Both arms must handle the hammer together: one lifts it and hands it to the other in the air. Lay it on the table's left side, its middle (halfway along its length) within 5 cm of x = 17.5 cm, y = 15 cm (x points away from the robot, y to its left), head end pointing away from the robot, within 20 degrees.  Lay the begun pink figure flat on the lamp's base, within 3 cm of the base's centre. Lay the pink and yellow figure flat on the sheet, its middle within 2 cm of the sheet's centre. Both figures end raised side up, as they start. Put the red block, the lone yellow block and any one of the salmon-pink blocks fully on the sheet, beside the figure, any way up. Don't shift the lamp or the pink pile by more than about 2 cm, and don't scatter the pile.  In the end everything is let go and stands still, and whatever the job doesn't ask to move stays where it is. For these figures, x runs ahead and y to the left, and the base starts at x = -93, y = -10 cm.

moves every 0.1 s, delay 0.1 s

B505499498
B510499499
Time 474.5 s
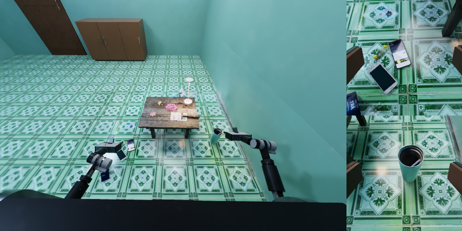C546 R616702391499567574600502499074e621664252 L389714377502567574600500498074e380667237 E500547

B515499499
B518498499
B520498500
B520497500
B520497500
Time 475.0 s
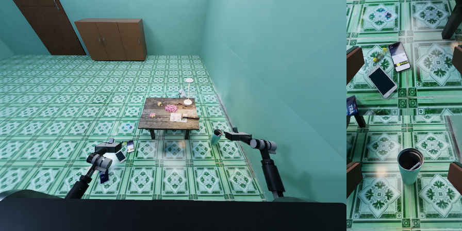C546 R614703398499567574600502500074e620665258 L387715382502567574600500498074e379667242 E500547

B520497500
B520498500
B520498500
B520498500
B520498500
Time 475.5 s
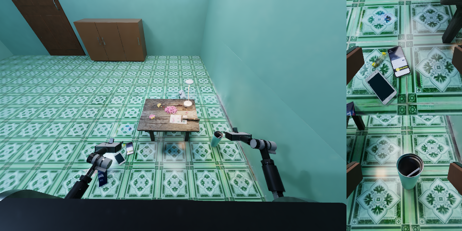C547 R616700393499567574600502500074e622662253 L389712377502567574600500498074e380665237 E500547

B520497500
B520497500
B520497500
B520497500
B520498500
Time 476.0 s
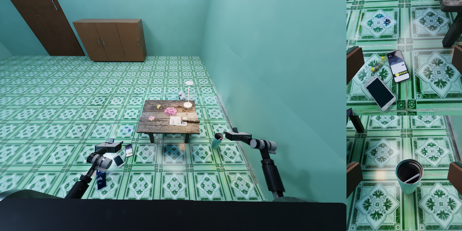C547 R614705397498567574600502501074e622667258 L388717378501567574600500500074e381670238 E500547

B520498500
B520498500
B520497500
B520497500
B520497500
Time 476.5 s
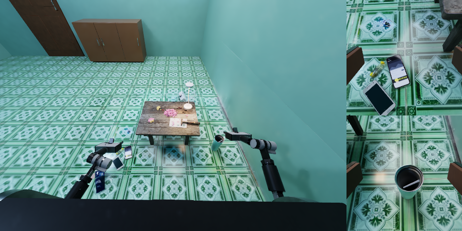C547 R617701393499567574600502500074e624663254 L391713377501567574600500498074e382666237 E500547

B520497500
B520498500
B520498500
B520498500
B520497500
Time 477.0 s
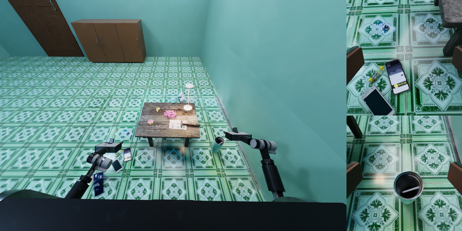C546 R617694398498567574600502500074e623656259 L390706382501567574600500498074e382659242 E500547

B520497500
B520497500
B520497500
B520498500
B520498500
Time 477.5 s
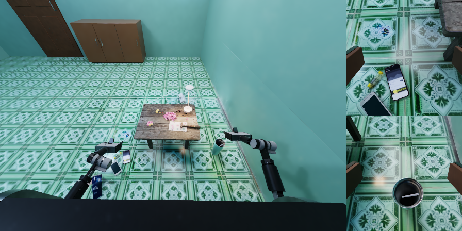C547 R616699393497567574600502502074e625661254 L390711373500567574600500500074e384664233 E500547

B520498500
B520497500
B520497500
B520497500
B520498500
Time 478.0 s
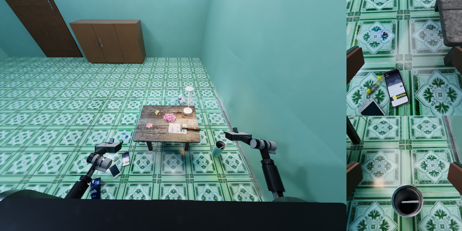C547 R615700396498567574600502501074e622662256 L388712378501567574600500499074e380665238 E500547

B520498500
B520498500
B520497500
B520497500
B520497500
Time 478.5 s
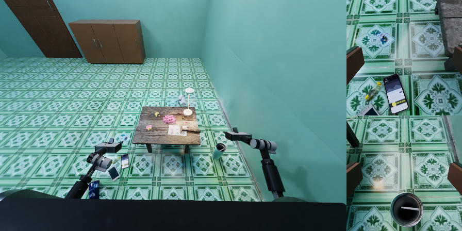C546 R615700389499567574600502499074e619663250 L388713376502567574600500497074e378665236 E500547

B520497500
B520498500
B520498500
B520498500
B520497500
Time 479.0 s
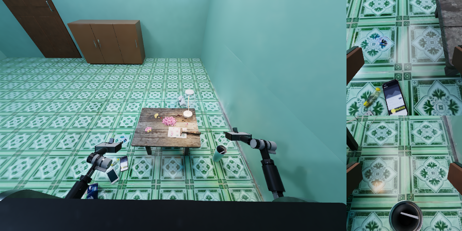C546 R615704393499567574600502500074e620666254 L388716378502567574600500498074e379668238 E500547

B520497500
B520497500
B520497500
B520498500
B520498500
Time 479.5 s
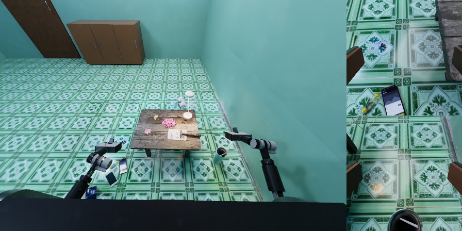C547 R615702391499567574600502500074e621664252 L388714375502567574600500498074e379666235 E500547

B520498500
B520497500
B520497500
B520497500
B520497500
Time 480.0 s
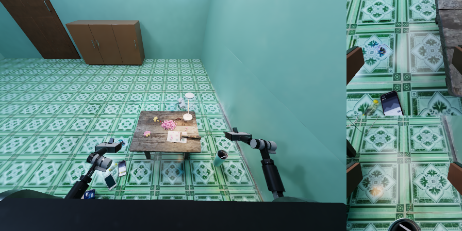C546 R613703396499567574600502499074e619665256 L387715381502567574600500498074e377668241 E500547

B520498500
B520498500
B520498500
B519498500
B519497500
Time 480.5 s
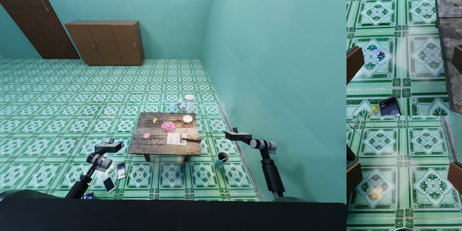C547 R616702391498567574600502501074e623664252 L389714374501567574600500499074e382666234 E500547

B519497500
B520497500
B520497500
B520498500
B520498500
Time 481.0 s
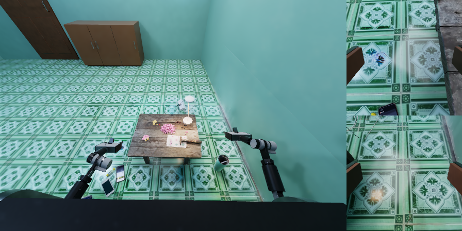C547 R613704394498567574600502501074e621666255 L387716376501567574600500499074e379669236 E500547

B520498500
B520497500
B520497500
B520497500
B520497500
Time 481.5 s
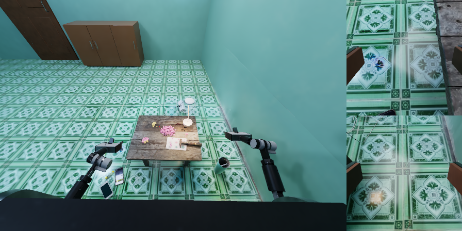C547 R615699391499567574600502500074e621662252 L389712375502567574600500498074e380664235 E500547

B520498500
B520498500
B520498500
B520497500
B520497500
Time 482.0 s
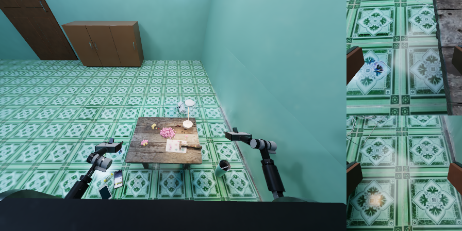C546 R614699393499567574600502499074e619662254 L387711379502567574600500497074e378664239 E500547

B520497500
B520497500
B520498500
B520498500
B520498500
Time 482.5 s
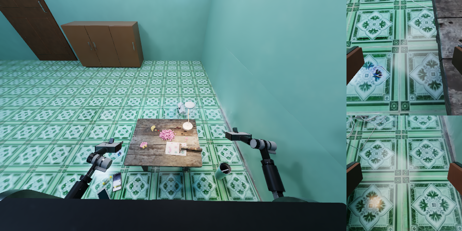C546 R615699394499567574600502500074e620661254 L388711378502567574600500498074e379663238 E500547

B520497500
B520497500
B520497500
B520498500
B520498500
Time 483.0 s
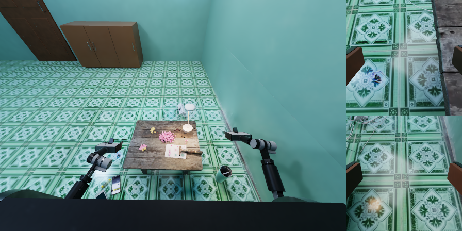C547 R618700393498567574600502501074e626662253 L392712375501567574600500499074e385664235 E500547

B520498500
B520497500
B520497500
B520497500
B520497500
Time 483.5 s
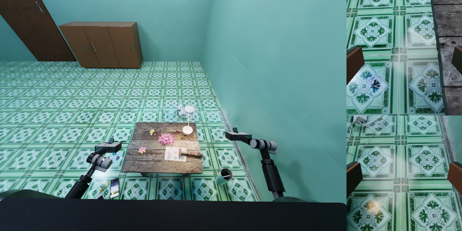C547 R614699394498567574600502500074e621661255 L388711378501567574600500499074e380664237 E500547

B520498500
B520498500
B520498500
B520497500
B520497500
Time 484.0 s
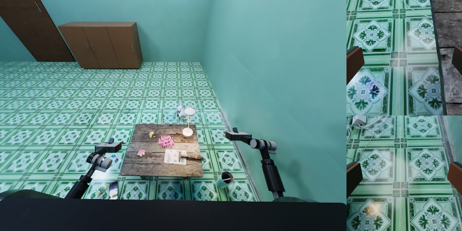C547 R616702390498567574600502501074e623664251 L389714372501567574600500499074e382667232 E500547

B520497500
B520497500
B520498500
B520498500
B520498500
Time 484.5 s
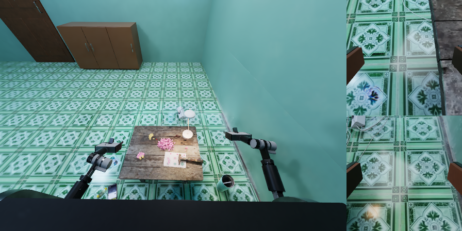C547 R612701391499567574600502500074e618663252 L386713375502567574600500498074e377666235 E500547

B520497500
B520497500
B520497500
B520497500
B520498500
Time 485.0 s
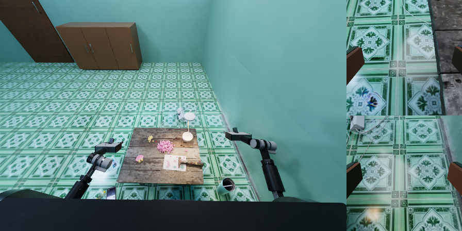C546 R616700390499567574600502500074e622662251 L389712374501567574600500498074e381665234 E500547

B520498500
B520498500
B520497500
B520497500
B520497500
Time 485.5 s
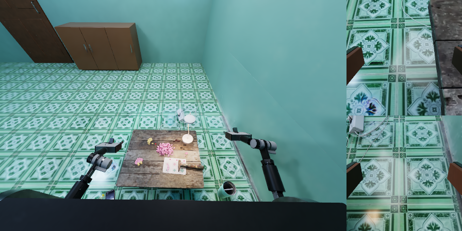C546 R619700398498567574600502500074e625662258 L392712381501567574600500499074e384664240 E500547

B515498500
B510498500
B505499500
hold
hold
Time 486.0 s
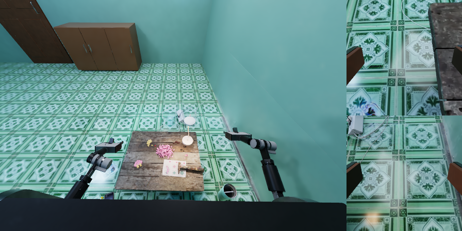C546 R616700393498567574600502501074e623662254 L389712376501567574600500499074e382664236 E500547

hold
L504502500499499499500e501500502
L514506500496498495500e504501507
L527510500493496489500e508501513
L541512499490493485500e512501519
L553512497487492483500e515500525
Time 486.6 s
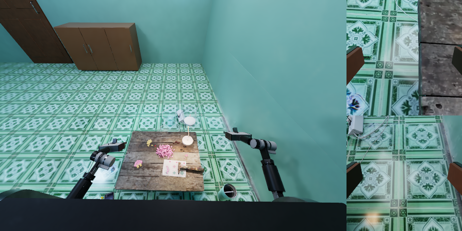C546 R616700393498567574600502501074e623662254 L398715375506573568599488505074e385664240 E500547

L562510495484492482500e517499529
L570507490481491482500e520497534
L574501486479490483500e522495536
L574495481478491486500e523493537
L572489476477492489500e523490538
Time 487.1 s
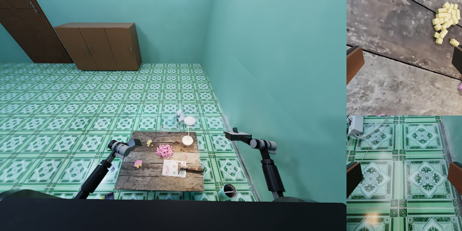C546 R616700393498567574600502501074e623662254 L435720367523589539587463533074e395663257 E500547

L566483472477492493500e523488538
L557478470478493497500e523486537
L548475470479494500500e523485534
L538474471481494503500e522484532
L529474473485495506500e519484527
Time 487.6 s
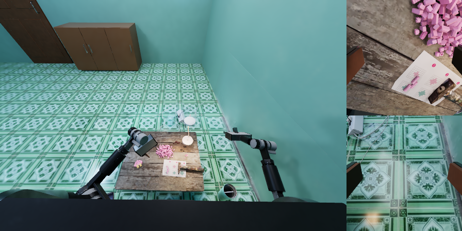C546 R616700393498567574600502501074e623662254 L467710349526597501577479560074e408656276 E500547

L521476477488496507500e516486523
L514480482491497506500e513488518
L508484488494498505500e510491513
L504491494496499503500e506494508
L502497498e502498503
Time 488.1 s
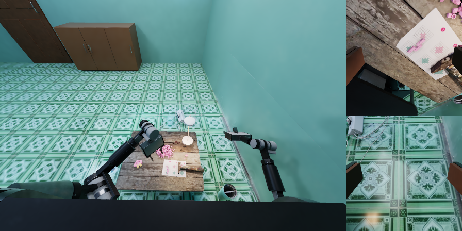C546 R616700393498567574600502501074e623662254 L475699339515597483574500567074e415649286 E500547

hold
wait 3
R496502498499498500500e499500500
R484507493498494499500e498501499
R468513487496489497500e496501497
R454517480494483496500e494502497
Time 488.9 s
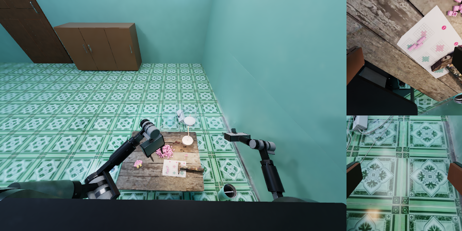C546 R613701392495568573600501505074e623662253 L475699338515597483574501567074e415649287 E500547

R443519473493478496500e493502496
R435520465493474496500e492502495
R430519458493471496500e491502494
R428517452494469497500e490502494
R429513448496467499500e490502493
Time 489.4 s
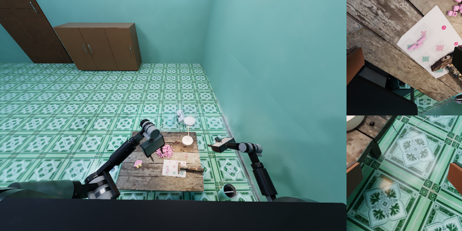C546 R576712371469579552584497555074e618663250 L475698338515597483574501567074e415649287 E500547

R433510445497467500500e491502494
R438507445498468500500e491502494
R446503447499470501500e491502495
R454500451500474503500e493501494
R464499458500479503500e495501495
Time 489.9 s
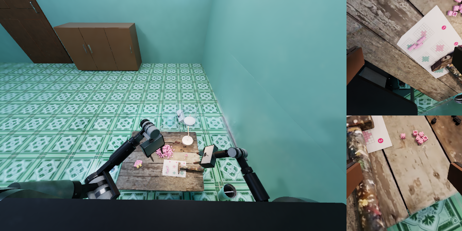C546 R542716341445580522536500593074e613664247 L475698338515597483574501567074e415649287 E500547

R475499469500485502500e496501497
R486499483501491501500e497501498
R495499494500497500500e499500499
hold
hold
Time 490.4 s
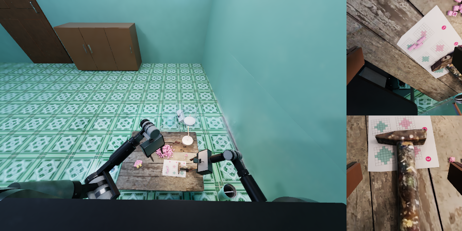C546 R532715330440579510517500599074e612664246 L475698338515597483574501567074e415649287 E500547

hold
hold
R497506501500499500490
R495511501500498500490
R494512501
R494512502500499501500
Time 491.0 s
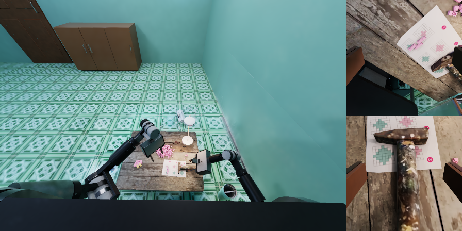C546 R531718330439579509515500599066e611664247 L475698338515597483574501567074e415649287 E500547

R495512502500498500500
R495512501
R494512502500498500500
R496513501
R499513500
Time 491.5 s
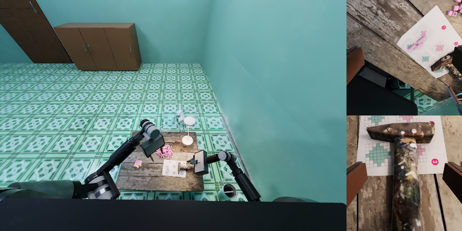C546 R528725331439579507512500599066e609664249 L475698338515597483574501567074e415649287 E500547

R500513499
R500514500
R500512500
R500508500
R500507500
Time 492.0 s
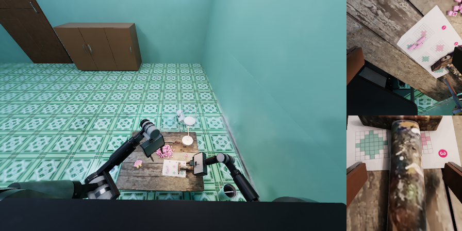C546 R528732331439579507512500599066e608664249 L475698338515597483574501567074e415649287 E500547

R500504500500500500460
R500501500500500500460
R500500500500500500460
R500500499500500500470
R500500500500500500471
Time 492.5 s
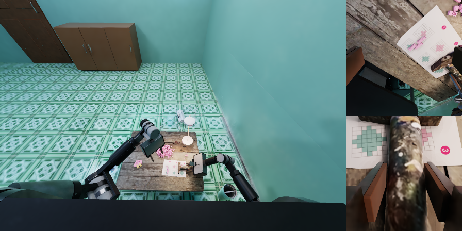C546 R528733331439579507512500599030e608664250 L475698338515597483574501567074e415649287 E500547

R500500500500500500471
hold
R500496500
R500492500
R500489500
R500487500
R500487500
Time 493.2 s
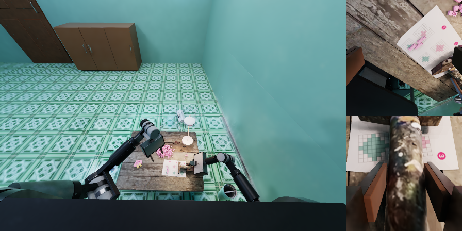C546 R528729331439579507512500599030e608664249 L475698338515597483574501567074e415649287 E500547

R500487501
R500487501
R500486501
R500486500
R500493500
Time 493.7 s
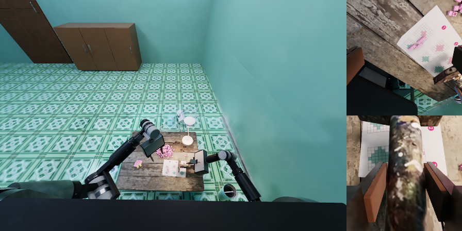C546 R528722331439579507512500599030e609664249 L475698338515597483574501567074e415649287 E500547

hold
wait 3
R499501500e499500499
R494503499499503499490e495500498
R488506498498506497490e491500497
R483508497497508496490e486500497
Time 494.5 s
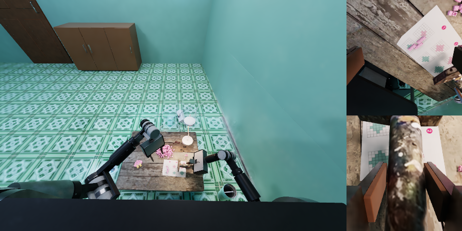C546 R527721331440580508515501599030e608664249 L475698338515597483574501567074e415649287 E500547

R478508496497510496490e482500495
R473507496498512496490e479499494
R470505496498513496490e477499494
R468503497499514497490e475498494
R466499498500515498490e474497492
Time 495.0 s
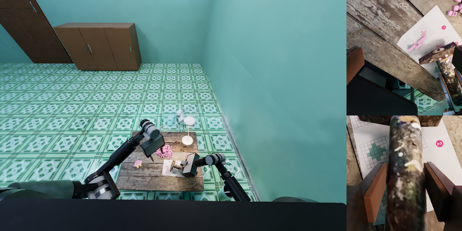C546 R513726330450585518539504592030e597663246 L475698338515597483574501567074e415649287 E500547

R465494498501514499490e473496492
R464490500503514500490e474495493
R464487500503514501490e475495493
R466484501504513503490e477494493
R468483501504511504490e479495493
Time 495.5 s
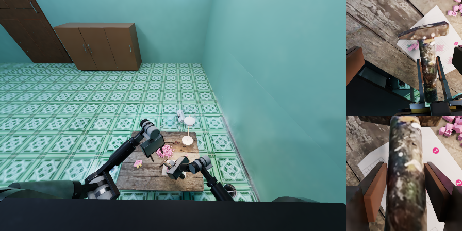C546 R494721331458584535564500577030e583661242 L475698338515597483574501567074e415649287 E500547

R472483500503509503490e481495495
R477484501503507503490e485495496
R482487501503505503490e490497496
R490493500502503502490e494498497
R496498499e498500499
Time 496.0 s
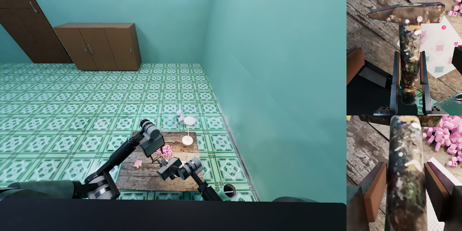C546 R482713332459579546575500567030e575659240 L475698338515597483574501567074e415649287 E500547

hold
hold
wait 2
L502515499e496503498
L505544494e489507494
L503549491e488507493
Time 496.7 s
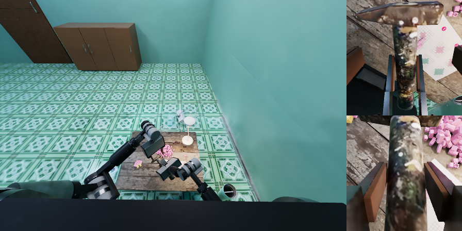C546 R481713331459579546575500566030e575658240 L476704338515597483574500567074e414649286 E500547

L499523494e494504497
L499504498
hold
hold
hold
L500500500500500500460
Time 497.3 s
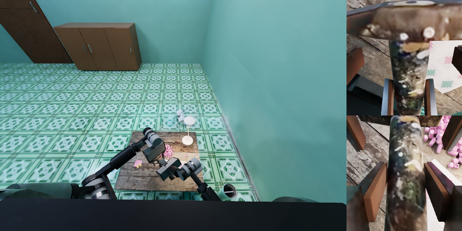C546 R481713331459579546575500566030e575658240 L477713336515597483574501567074e412651285 E500547

L500500500500500500460
L500500500500500500460
L500500500500500500461
L500500500500500500472
L500500500500500500472
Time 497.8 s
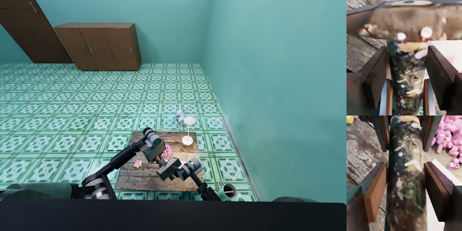C546 R481713331459579546575500566030e575658240 L477713336515597483574500567029e412651285 E500547

L500500500500500500472
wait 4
R500500500500500500521
R500500500500500500521
R500500500500500500512
hold
hold
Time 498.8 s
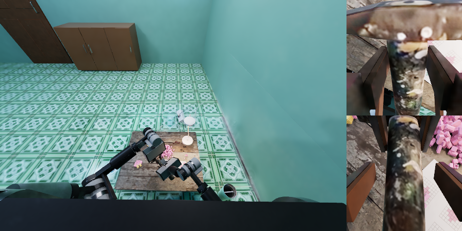C546 R481712331459579546575500566050e575659240 L477713336515597483574501567029e412651285 E500547

hold
R503496497
R505491495
R506490494
R506490493e513505506
R505490493e515505509
R506490495
